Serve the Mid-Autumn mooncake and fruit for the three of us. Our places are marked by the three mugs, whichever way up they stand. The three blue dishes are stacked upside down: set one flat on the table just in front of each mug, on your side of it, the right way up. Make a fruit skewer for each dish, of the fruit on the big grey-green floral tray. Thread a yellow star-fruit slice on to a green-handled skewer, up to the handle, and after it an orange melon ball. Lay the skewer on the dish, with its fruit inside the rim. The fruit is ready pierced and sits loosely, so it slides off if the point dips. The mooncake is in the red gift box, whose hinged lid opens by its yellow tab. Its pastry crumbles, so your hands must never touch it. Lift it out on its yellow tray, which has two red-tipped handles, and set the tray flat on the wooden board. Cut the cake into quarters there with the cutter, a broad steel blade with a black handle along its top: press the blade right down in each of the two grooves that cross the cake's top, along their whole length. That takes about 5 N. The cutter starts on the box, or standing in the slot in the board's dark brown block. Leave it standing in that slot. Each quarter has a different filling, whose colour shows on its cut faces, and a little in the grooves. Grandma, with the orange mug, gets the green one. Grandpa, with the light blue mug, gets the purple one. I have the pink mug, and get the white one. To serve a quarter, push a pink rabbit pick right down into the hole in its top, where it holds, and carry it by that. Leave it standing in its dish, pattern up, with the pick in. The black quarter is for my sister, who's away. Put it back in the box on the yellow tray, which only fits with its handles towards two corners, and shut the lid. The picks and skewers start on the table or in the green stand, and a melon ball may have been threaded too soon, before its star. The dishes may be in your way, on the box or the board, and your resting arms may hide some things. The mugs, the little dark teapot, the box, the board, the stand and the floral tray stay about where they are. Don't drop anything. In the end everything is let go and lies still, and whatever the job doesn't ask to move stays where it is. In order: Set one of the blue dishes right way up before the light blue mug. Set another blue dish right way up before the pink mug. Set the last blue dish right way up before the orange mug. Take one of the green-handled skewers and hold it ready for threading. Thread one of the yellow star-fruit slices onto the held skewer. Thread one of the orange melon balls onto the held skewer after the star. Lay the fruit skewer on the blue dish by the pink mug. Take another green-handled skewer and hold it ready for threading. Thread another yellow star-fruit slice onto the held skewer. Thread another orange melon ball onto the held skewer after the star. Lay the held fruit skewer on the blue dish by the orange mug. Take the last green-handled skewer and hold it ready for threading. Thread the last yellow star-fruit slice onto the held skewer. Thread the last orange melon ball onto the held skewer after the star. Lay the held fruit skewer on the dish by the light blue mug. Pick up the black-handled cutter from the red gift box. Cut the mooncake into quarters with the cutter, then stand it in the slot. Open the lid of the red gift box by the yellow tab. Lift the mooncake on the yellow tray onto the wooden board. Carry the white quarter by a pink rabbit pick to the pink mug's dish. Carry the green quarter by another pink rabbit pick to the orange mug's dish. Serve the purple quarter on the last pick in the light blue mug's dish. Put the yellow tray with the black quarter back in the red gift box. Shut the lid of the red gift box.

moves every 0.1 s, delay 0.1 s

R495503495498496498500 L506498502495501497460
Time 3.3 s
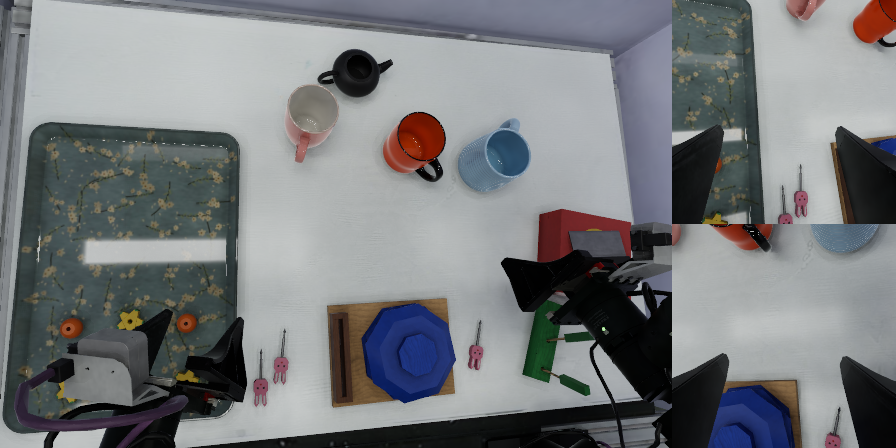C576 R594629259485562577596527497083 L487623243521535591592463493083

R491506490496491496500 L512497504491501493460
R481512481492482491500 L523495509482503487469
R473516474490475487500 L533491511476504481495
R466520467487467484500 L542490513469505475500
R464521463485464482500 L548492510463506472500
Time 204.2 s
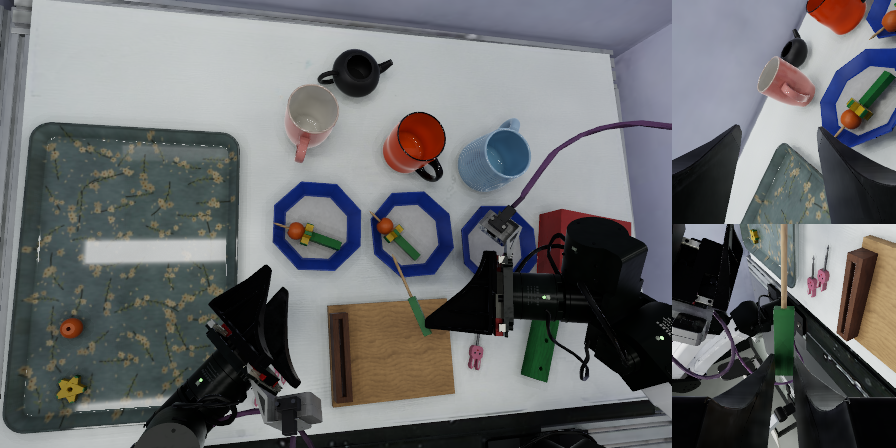C576 R556633238413550505550587501013 L503634253565505576550572452056

R443515498550484508490 L434539487450482484500
R437513506556484510490 L435540474452479483500
R436514514558486512490 L437541465453478483500
R436517516558487512490 L441542452456476483500
R435516516559487513490 L445539444460475484500
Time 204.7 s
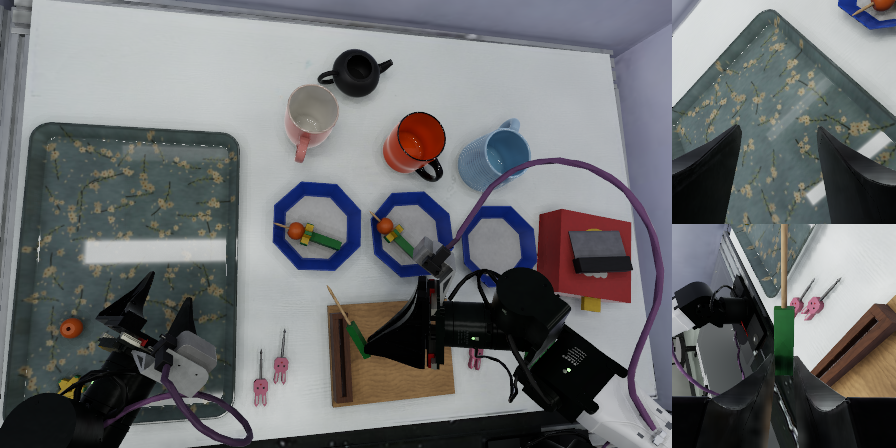C576 R535646231409540504536576555013 L471645248536537586580536451056

R434511515560487514490 L448538438463474485500
R434508514560486515490 L451535435466475487500
R437505513558487515490 L456531439469477488500
R437500514557487516490 L458529443471478489500
R445489515549490516490 L470524453476483491500
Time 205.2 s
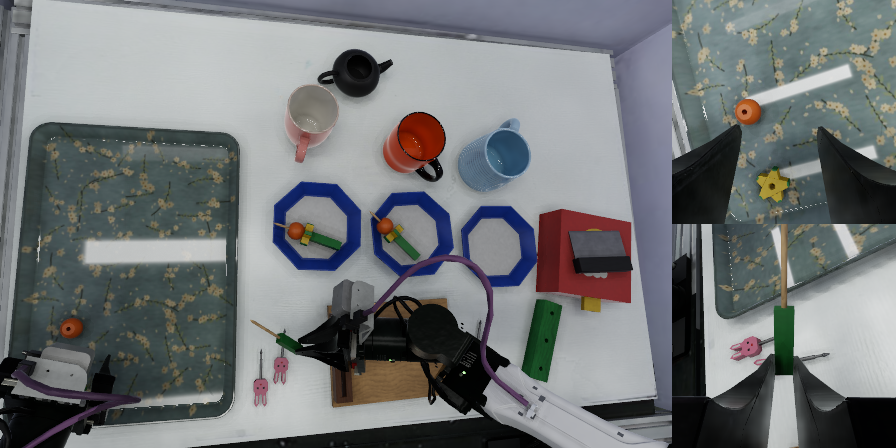C576 R514662229405530501512535593013 L445656227509565576598509482056

R454483515542492516490 L477517463481488494500
R470478514530496513490 L491507477489495496500
R480476513521499511490 L498500488494499498500
R487477510513501509490 L503497494497501498500
R489480508509501507490 L505496497499502498500
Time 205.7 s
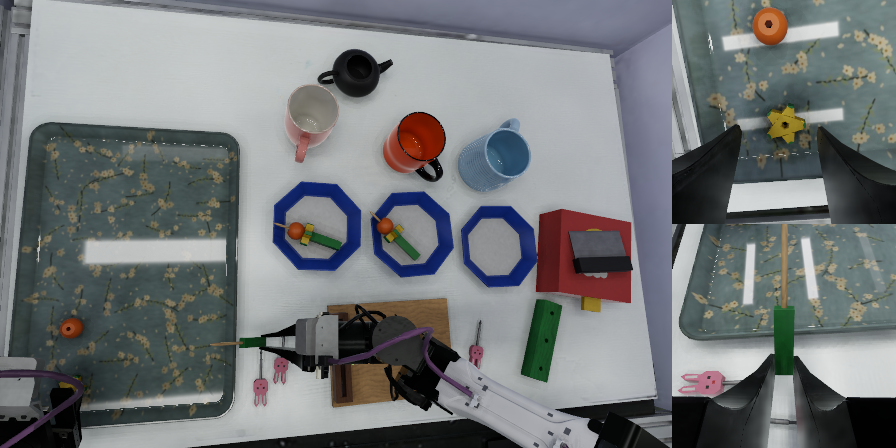C576 R504662231402521500501506600013 L439662218503576565600501493056

R490482507507501506490 L504495498
R490483506506501506490 L504495499
R492485505504501505490 L504496500
R495491503502501503490 L504498500
R498498502 L504499501
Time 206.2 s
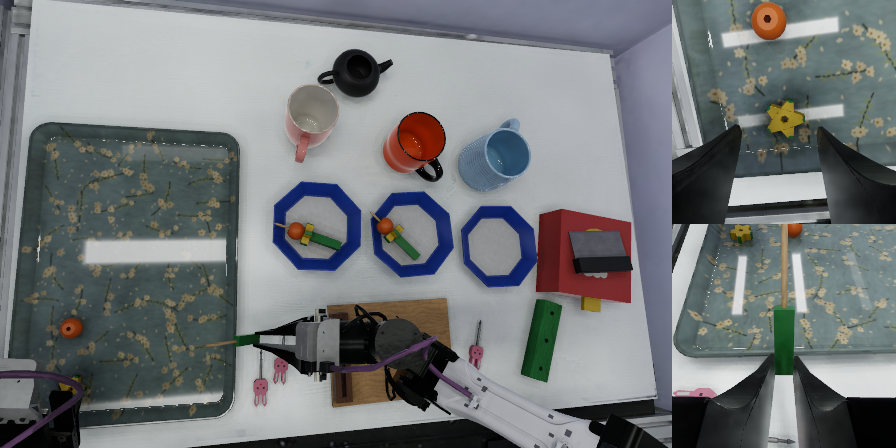C576 R502658232401515501501500600013 L439661217504577564600501492056

L503499501
R500502500 L502499502
R501502500 L501499502
L500499502
hold
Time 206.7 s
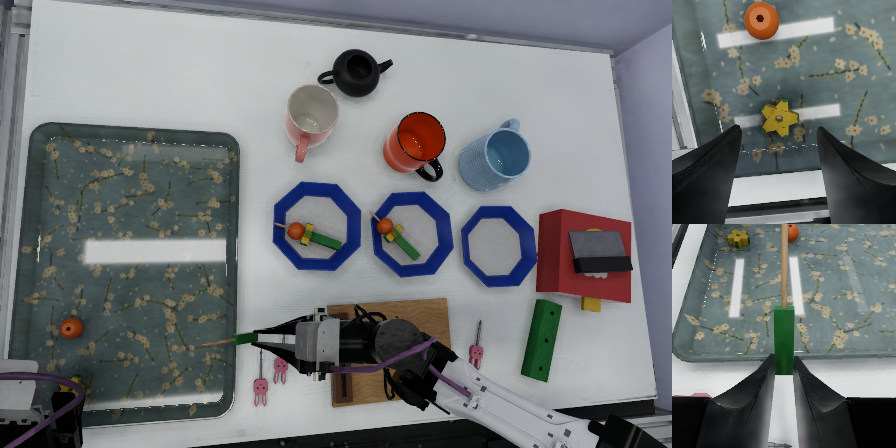C576 R502657233401515502502500600013 L440661217506576564600499491056

hold
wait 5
L499507501
L499515501
L499519500
L501523499
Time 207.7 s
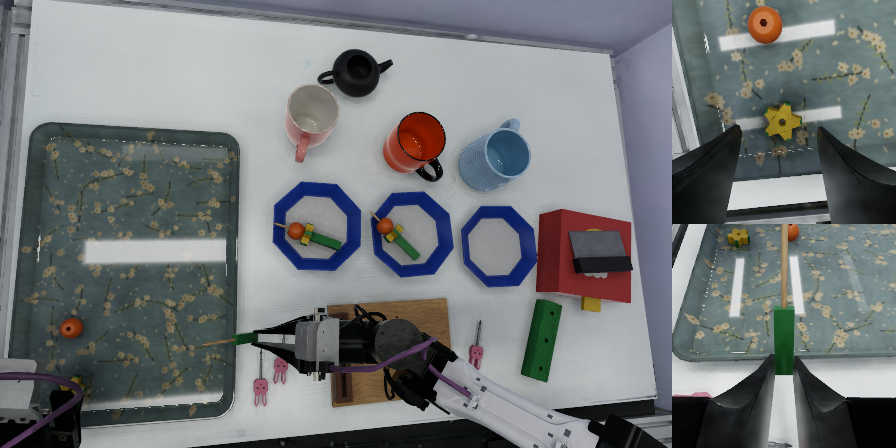C576 R502658233401515502502500600013 L439663217506576565600500491056

L502520499
L501517499
L501515499
L502515499
L502517498
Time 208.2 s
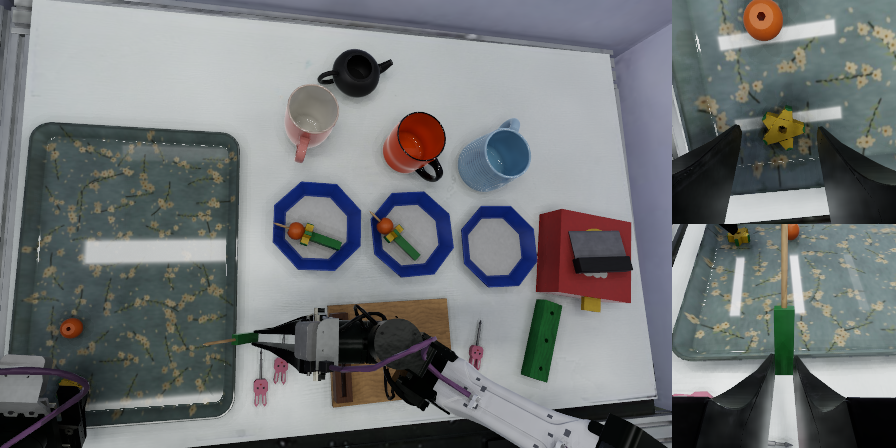C576 R502658233401516502502500600013 L439667218506576565600500491056

L503520498
L503517498
L503512498
L502507499
L503506498
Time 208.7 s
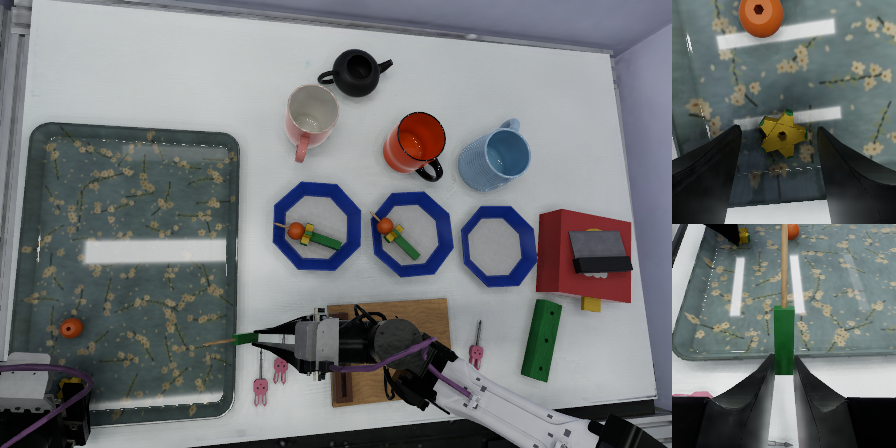C576 R502658233401516502502500600013 L438671218505576565600500491056

L504507498
L505507497
L504506498
L503503499
hold
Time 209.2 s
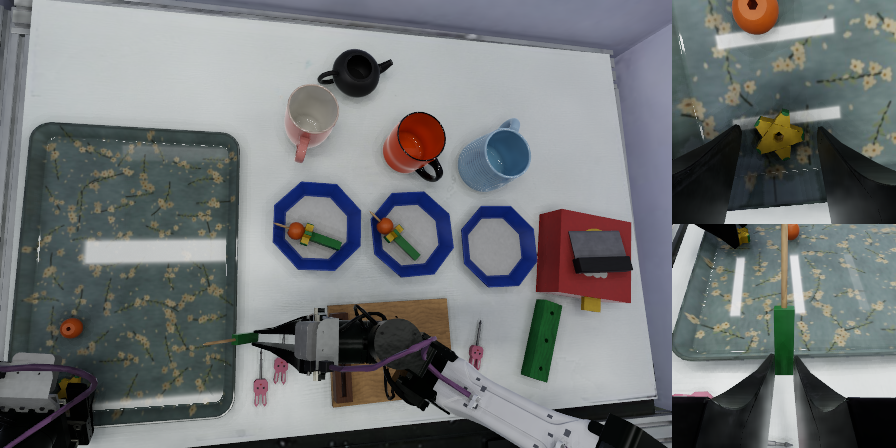C576 R502658233401516502502500600013 L439672217506576565600499491056

hold
hold
L500500500500499500467
L500500500500499500467
L500500499500499500475
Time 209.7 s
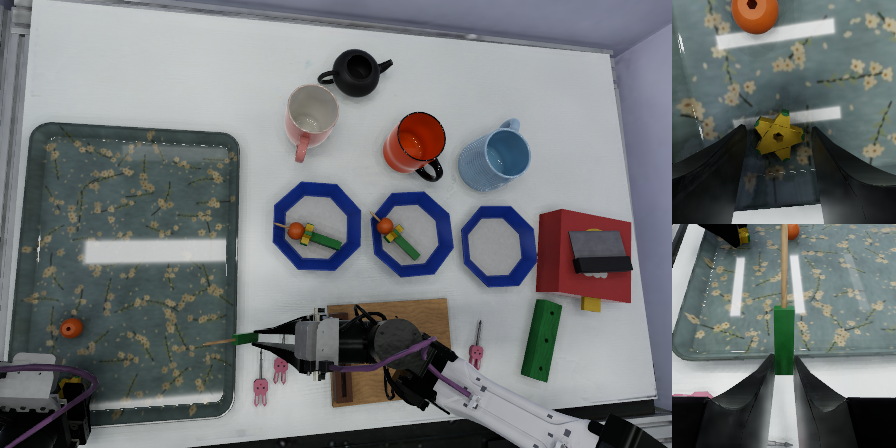C576 R502658233401516502502500600013 L439673217506576565600500491034

L499499500500499500489
L499499500499499500489
L500500500499500500489
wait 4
L499489499
L499479499
L503464497495505504490
L506454494490511508490
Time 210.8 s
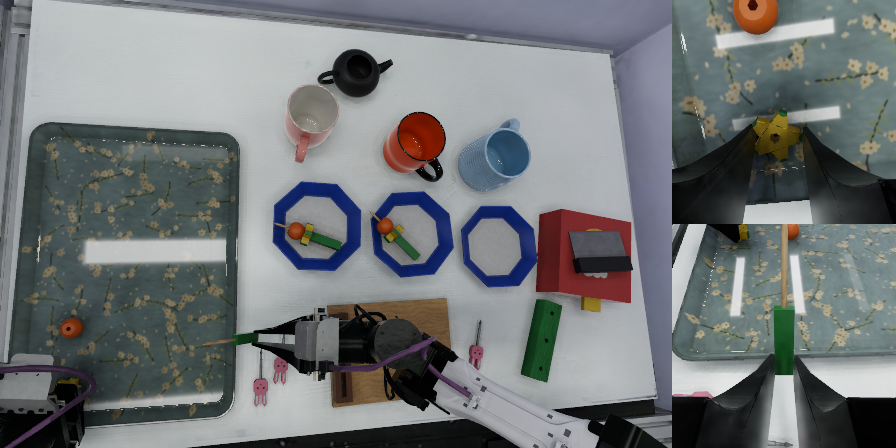C576 R502658233401516502502500600013 L439668217505576565600501492034

L517459489482519510490
L525471483476525512490
L541474485477518500490
L551470489481508489490
L557460499489493477490
